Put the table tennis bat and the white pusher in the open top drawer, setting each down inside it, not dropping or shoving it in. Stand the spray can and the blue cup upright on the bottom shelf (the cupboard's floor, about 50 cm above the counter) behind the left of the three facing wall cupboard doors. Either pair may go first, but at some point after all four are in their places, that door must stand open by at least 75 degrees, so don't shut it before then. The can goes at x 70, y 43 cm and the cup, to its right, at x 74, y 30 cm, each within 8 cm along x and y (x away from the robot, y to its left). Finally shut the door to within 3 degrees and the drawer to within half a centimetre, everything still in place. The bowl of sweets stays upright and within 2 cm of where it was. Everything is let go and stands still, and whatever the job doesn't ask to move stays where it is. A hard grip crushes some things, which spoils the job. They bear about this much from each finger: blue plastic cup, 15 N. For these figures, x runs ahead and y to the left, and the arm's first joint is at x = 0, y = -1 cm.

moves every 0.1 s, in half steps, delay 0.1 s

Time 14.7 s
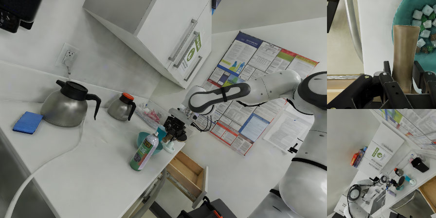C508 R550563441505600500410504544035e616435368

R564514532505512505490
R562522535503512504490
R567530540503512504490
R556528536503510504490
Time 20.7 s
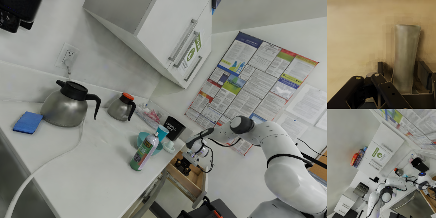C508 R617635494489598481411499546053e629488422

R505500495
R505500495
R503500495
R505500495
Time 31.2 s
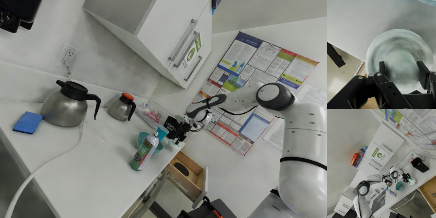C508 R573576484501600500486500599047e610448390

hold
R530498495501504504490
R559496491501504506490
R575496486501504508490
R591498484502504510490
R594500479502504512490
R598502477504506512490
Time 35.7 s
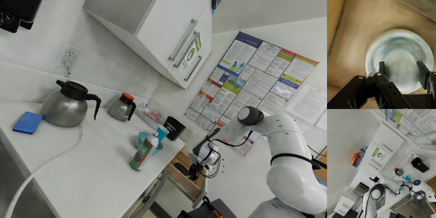C508 R636628482499600499500501600047e626471415

R505508491
R505508491
R505508491
R503508491500498498520
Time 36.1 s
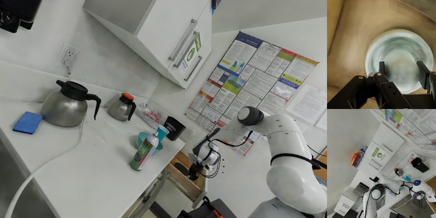C508 R636628482499600500501500600047e626472415

R503508491500498498520
R503508491500498498520
R503506493502498498512
hold
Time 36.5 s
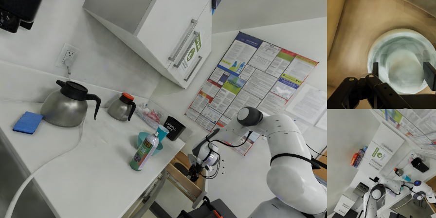C508 R636630481500600499501501600065e626472415

R498490500
R498490500
R498490498
R500490498
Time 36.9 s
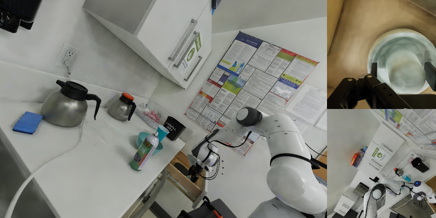C508 R636630481500600500500500600066e625473416

R502490498
R502490498
R500492498
R500496498
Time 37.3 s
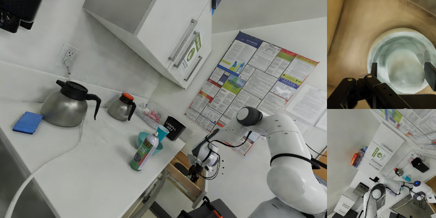C508 R636629481501600500500500600066e625472415

R498462490498500500500
R497428482496498499500
R480386477496484501500
R463356471496470503500
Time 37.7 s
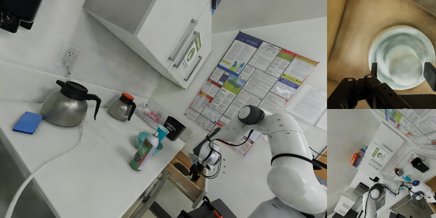C508 R637623481501600501499499600066e624466411

R440346467499456504490
R431348460501448504490
R424362455500444502492
R422376454500442502500
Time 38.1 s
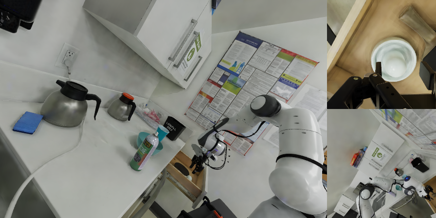C508 R628604479498600503479497598056e623453401

R420388458502442500500
R421394462502442500500
R422396466504442497500
R422398470504442497500
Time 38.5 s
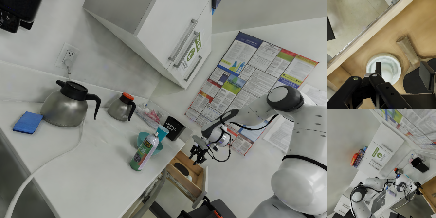C508 R612585473496600504449494586056e624442386

R423398472505442495500
R423398474507442495500
R423400474509444494500
R423400476511444494500
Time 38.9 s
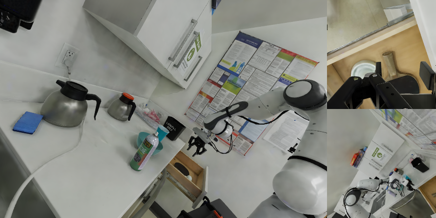C508 R600573470494600506429491570056e626436376

R425398475511444492500
R425398475513444492500
R425396475515444492500
R426396477517446493500
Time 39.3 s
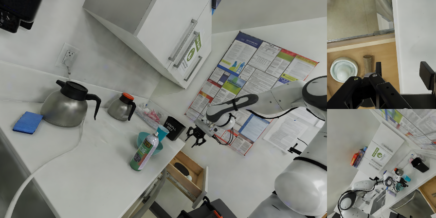C508 R585557465492599511411488544056e628432364

R426394479517446493500
R426394483519446493500
R425392487519448493500
R423390490521448493500
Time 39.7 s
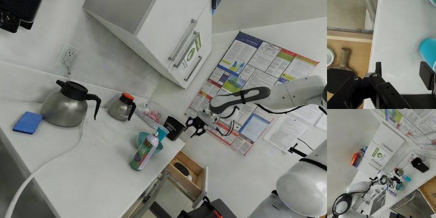C508 R573544461488598517403485520056e631430356

R421386488523448492500
R419384486523448492500
R416384483524450496500
R414384481524450498500
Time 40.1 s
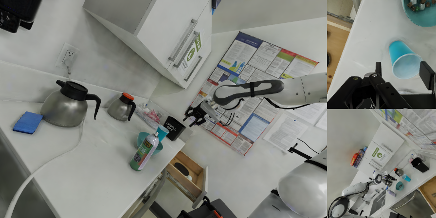C508 R560528456483596524402484492056e635429348

R412382479524450500500
R407382476524450500500
R403380475527452504500
R397378476527454506500
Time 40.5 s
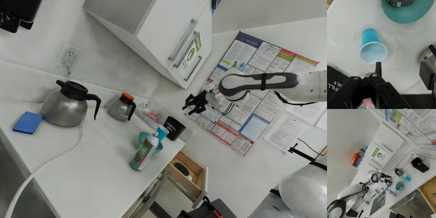C508 R546512450474592530408485465056e638429342

R397376476530454507500
R397374478530454509500
R400374481530454513500
R402372483530454513500
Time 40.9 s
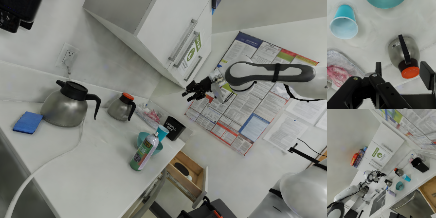C508 R532496443462586535420488441056e642429339

R405372489533456515500
R408372492533456517500
R399376502531458519500
R392380509530458522500
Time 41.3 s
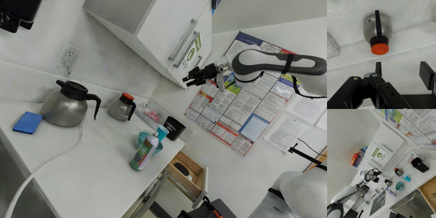C508 R518476437444575536439493421056e644429339

R379386517530460522500
R366390525528462522500
R376418534521474515500
R391446539513484508500
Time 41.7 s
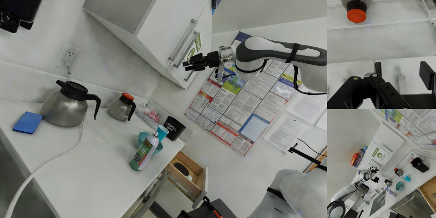C508 R506462435431565532455496411056e642429342

R410466543511492502500
R425474540509496503500
R437478538507498503500
R446478533
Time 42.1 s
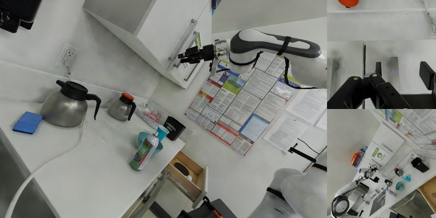C508 R497458437428562531460499408056e636429347

R450480532
R454480530
R454482530
R456484527504498501500
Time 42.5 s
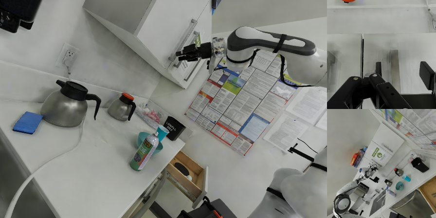C508 R493457438427561531460499408056e633429348

R462486526
R467488523
R471490523
R475490522
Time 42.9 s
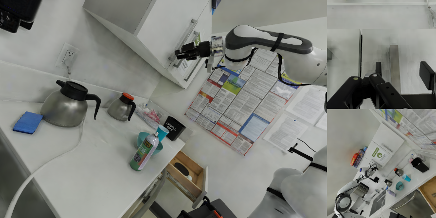C508 R491456439427561531461499408056e631429349

R475490522
R477490520
R479492520
R484494515
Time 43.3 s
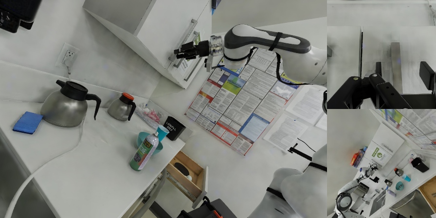C508 R489456441427560531461500408056e629429350

R491496509
R498496502
R504496497
R505498495
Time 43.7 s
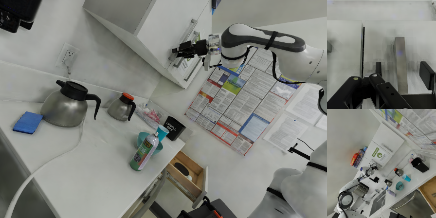C508 R487455442426560531461500408056e627429352

R507500495
R507502495
R507502495
R507502495
R508502497
R506502497
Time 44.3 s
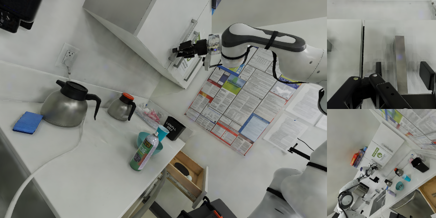C508 R487455442426560531461500408056e627429352

R506502497
R504504497
R504504499
R504504499
R504504499
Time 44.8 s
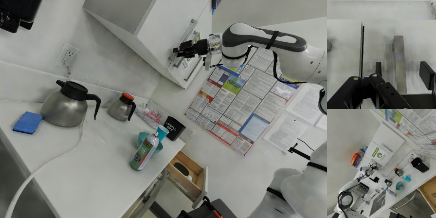C508 R487455442426560531461500408056e627429351

hold
hold
hold
hold
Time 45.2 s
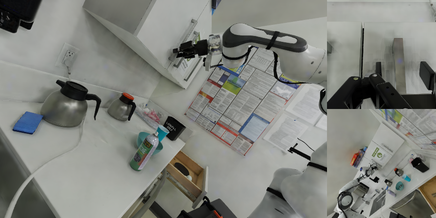C508 R488455441427561531461500408056e628429351

R498498502500502500460
R498500502500502500460
R498500502500502500460
R498500502500502500460
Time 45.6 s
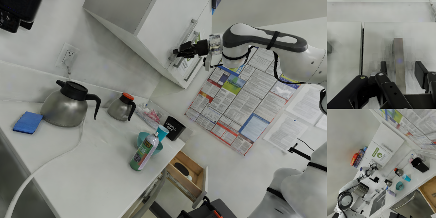C508 R488455441427561531461500408038e628429351

R498500502500502500467
R498500502500502500477
R495500497500500500487
R495500497500500500487
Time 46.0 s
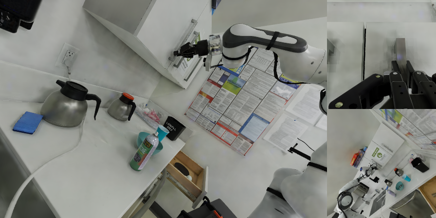C508 R488455442427561531461500408013e628429351

R495500497500500500487
R495500497
R495500497
R495500497
R495500497
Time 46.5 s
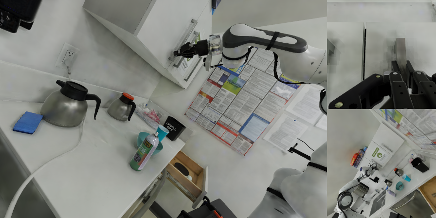C508 R488455442427561532461501408013e628429351

R505500491500506502490
R514502486500512502490
R535502476500520502490
R555502465500526502490
R575502448499532504490
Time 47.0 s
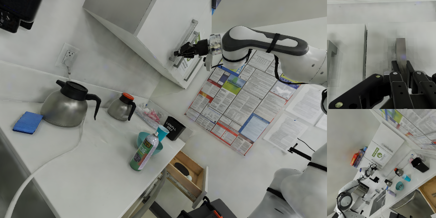C508 R490455441429560537455501411014e630429349

R587502438499536504490
R572502446499528504490
R574502440498530502490
R573504436498532500490
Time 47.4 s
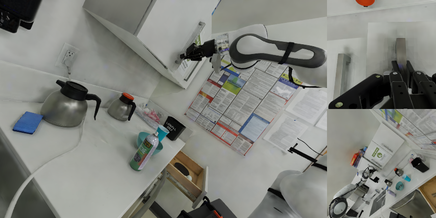C508 R500455435436560548441501420014e638429341

R560504446498526500490
R563504439498530500490
R566504433498532500490
R554504443498528500490
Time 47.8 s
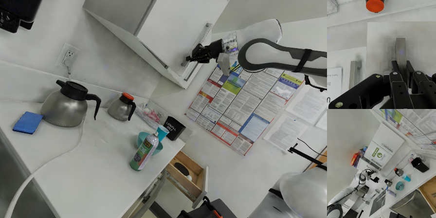C508 R509455427445560558428501430013e644430329

R556504434498530500490
R558504428500534500490
R547504440500528500490
R548504432500530500490
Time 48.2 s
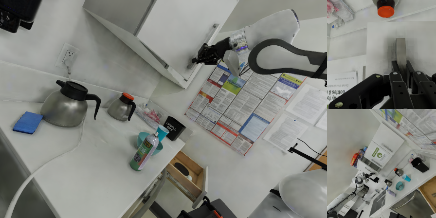C508 R515455419453560565420501441013e647433320

R549504425500532500490
R539504439500526500490
R536496432500528500490
R531490424498530500490
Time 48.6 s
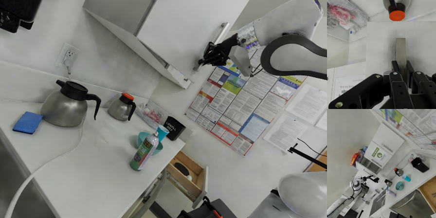C508 R521455409463559572412501453013e649437310

R525490437498526500490
R521490428498528500490
R520490422498532502490
R515490439496526501490
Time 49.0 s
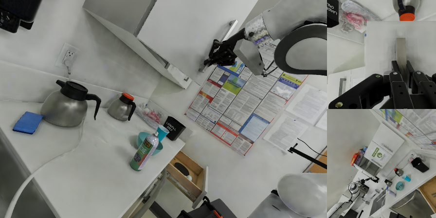C508 R525455399474558577406501467013e650441302

R511492431496528501490
R511494425494530503490
R506494438492524501490
R503494429492528503490
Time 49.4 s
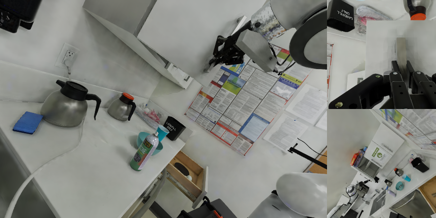C508 R528455388485557581402501481013e648444297

R502496421490532502490
R500496433490526502490
R494498426488528502490
R488500421488530502490
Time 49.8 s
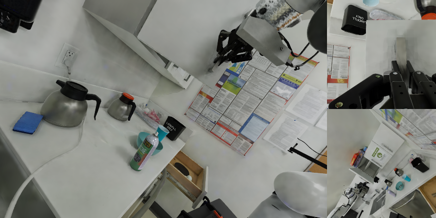C508 R529455377497556583400501496013e643447293

R487500433486526502490
R482502424486528502490
R477504419484530502490
R477504433484526502490
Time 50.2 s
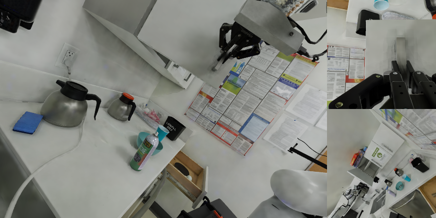C508 R528455368508556583400500509013e636448291

R475504433483526505490
R474504437483524505490
R474504439483522505490
R476504449483518505490
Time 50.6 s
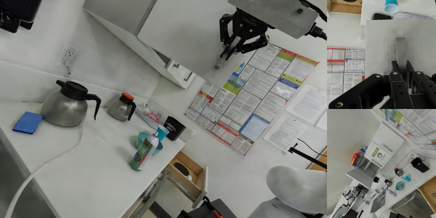C508 R526455357520556581403499524013e626450289

R477504455485514504490
R478504461484512502490
R480502465486510502490
R481502469486508502490
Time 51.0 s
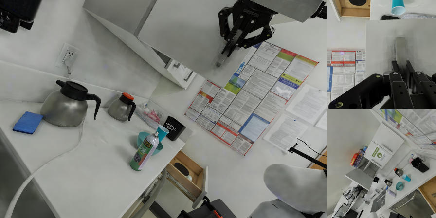C508 R524455352526556579405499531013e619452290

R481502471486506502490
R483502472486506502490
R483502472488506502490
R484502474488504502490
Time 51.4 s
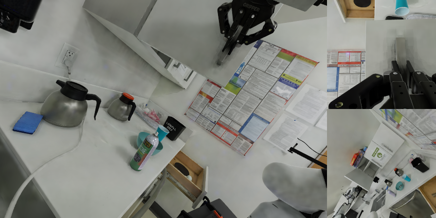C508 R523455350528556578406499535013e615453290

R487502480488502502490
R490502485488500502490
R490502487488498502490
R490502489488498502490
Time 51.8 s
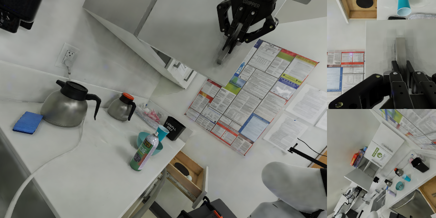C508 R523455348530556577407499537013e613453290

R490502489488498502490
R491502491488498502490
R493500493492496501490
R493500495494496499490
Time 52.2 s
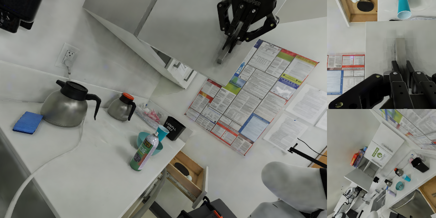C508 R522455347530558576407499537013e612454291

R493500497496496499490
R496500499
R496500501
R496500503
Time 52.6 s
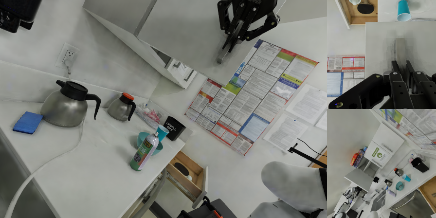C508 R522455347530559575407499537013e611454291

R496500503
R496500503498496498537
R496500503498496498537
R496500503498496498537
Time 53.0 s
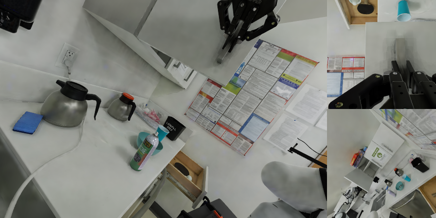C508 R522456346529561574407500536024e611454291

R501494504500498500527
R503494504502500500517
R503494504502500500507
R505494503
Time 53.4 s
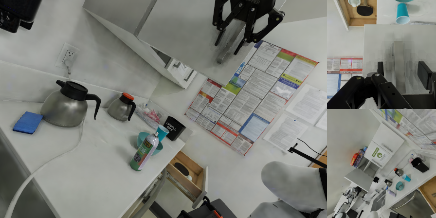C508 R521456346529561574407501536051e611454291

R505494503
R505494503
R505494503
R504494501
R502496502
R502496500
R496502485502502502500
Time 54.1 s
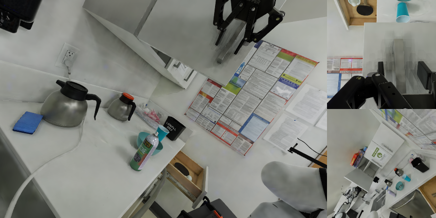C508 R521455347529560574407500536050e611454291

R489506467
R483532454506498501500
R481558444508494501500
R487560454508496501500
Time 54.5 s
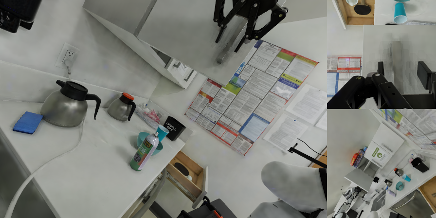C508 R519456343527559576406500533050e611455290

R490578463510494500500
R494594477512492500500
R498610484514490500500
R504618497514488500539
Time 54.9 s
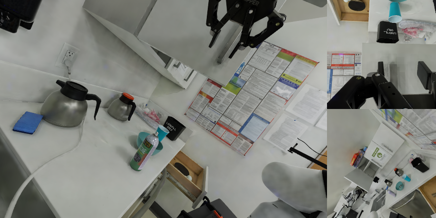C508 R517464338523554581404500528050e614458285

R509620509514488502539
R513620520512490502537
R515592520509494503527
R517588528509494503517
